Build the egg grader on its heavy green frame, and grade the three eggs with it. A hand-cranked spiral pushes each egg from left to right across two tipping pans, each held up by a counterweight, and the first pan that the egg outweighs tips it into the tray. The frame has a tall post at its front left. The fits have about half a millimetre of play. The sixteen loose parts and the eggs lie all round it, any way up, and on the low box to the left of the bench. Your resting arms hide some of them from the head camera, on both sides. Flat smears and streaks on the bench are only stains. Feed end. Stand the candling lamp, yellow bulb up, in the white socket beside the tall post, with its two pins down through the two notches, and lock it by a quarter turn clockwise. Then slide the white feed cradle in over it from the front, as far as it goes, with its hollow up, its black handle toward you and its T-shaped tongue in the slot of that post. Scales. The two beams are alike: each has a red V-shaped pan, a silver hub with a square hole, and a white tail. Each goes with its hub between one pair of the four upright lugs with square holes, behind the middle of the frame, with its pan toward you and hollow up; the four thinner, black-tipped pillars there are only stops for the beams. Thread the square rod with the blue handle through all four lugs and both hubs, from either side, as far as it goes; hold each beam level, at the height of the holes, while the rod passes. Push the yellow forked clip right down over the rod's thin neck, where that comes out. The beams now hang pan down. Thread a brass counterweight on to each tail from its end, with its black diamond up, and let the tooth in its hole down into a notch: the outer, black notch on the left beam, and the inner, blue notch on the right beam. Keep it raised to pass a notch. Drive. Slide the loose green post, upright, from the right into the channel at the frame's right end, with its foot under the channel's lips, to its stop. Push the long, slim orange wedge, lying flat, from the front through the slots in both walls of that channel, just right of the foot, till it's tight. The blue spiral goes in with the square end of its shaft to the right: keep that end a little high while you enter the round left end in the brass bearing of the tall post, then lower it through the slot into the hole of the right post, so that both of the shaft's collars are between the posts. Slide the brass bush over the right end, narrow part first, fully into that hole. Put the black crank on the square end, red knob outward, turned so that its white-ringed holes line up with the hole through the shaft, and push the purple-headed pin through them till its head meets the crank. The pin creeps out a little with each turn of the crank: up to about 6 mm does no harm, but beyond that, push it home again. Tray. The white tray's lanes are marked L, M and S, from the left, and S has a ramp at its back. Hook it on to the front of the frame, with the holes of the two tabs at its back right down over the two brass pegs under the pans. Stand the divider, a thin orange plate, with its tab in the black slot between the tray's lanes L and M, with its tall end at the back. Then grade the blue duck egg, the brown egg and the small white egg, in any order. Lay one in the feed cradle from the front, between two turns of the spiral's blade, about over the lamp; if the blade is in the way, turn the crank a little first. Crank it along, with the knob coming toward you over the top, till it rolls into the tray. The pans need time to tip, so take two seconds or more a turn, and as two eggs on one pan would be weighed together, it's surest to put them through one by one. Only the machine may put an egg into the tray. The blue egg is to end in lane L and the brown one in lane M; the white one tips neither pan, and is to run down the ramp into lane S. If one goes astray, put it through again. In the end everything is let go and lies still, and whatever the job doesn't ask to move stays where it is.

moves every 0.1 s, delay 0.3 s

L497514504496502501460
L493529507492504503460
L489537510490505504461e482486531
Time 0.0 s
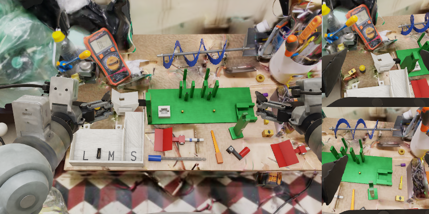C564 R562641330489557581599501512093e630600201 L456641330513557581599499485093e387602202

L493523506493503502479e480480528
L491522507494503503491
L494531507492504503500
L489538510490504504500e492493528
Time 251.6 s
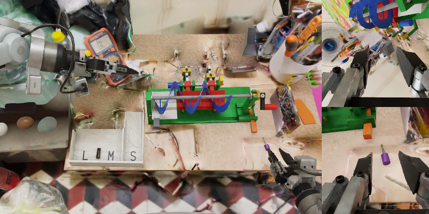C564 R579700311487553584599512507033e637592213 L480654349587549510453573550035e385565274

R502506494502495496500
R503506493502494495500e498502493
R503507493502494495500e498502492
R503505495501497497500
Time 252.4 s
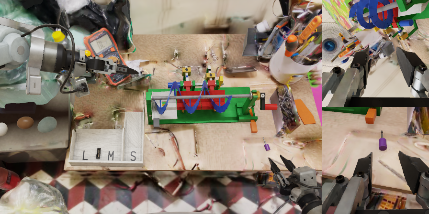C564 R580704307482550584598501521033e636594211 L480654349587549510453573550035e385565274

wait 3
R498505507
R497509513
R498506512
R500505511
R498506510
R498505510
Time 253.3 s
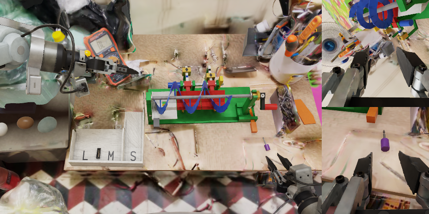C564 R579706310482550584598501521033e635596211 L480654349587549510453573550035e385565274

R499503507
R500503506
R499503507
R499503508
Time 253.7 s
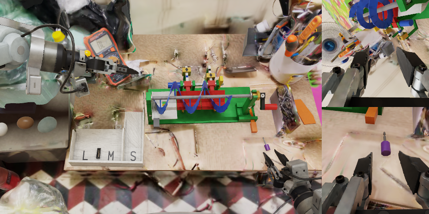C564 R578708313482550585598501521033e633599212 L480654349587549510453573550035e385565274

R499503508
R499502505
R500501503500500500467
R500500501500500500467
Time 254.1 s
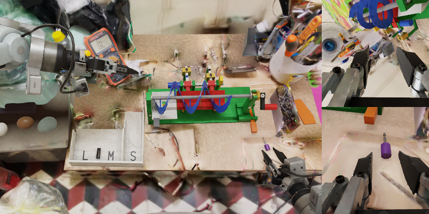C564 R578710315482550585598501521033e632600213 L480654349587549510453573550035e385565274

R500500501500500500476e499501496
R500500501500500500488
R500500500500500501488
R500500500500499500488
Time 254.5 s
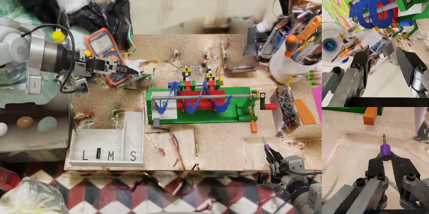C564 R578710316482550585598500521013e632601213 L480654349587549510453573550035e385565274

hold
hold
hold
R500487501498502503490 L496506494493495500489
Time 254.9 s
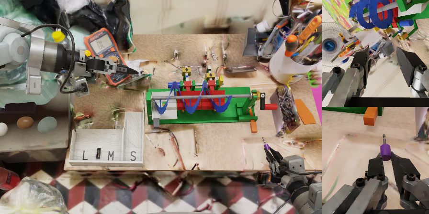C564 R578710316481550585598501521013e632600212 L480654349587549510453573550035e385565274

R499474502496504505490 L492512488486490501489
R497469504494506510490 L490516482484489502492
R494473505492508514490 L492515481484489501500
R494476505491509514490 L493515481484489501500
R494476506491509514490 L492516481483489502500
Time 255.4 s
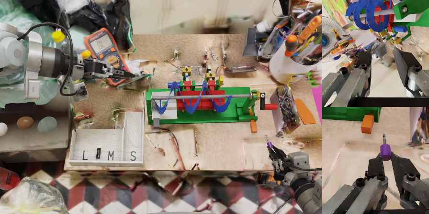C564 R579703317483554582598509515013e635595212 L477658347585552512447578533026e383565271

R494476506491509514490 L492515481484489502500e495492494
R495476506491509514490 L492515481484489501500e496492495
R494476505491508514490 L491515482484489502500
R495477506491508514490 L491515483484488502500
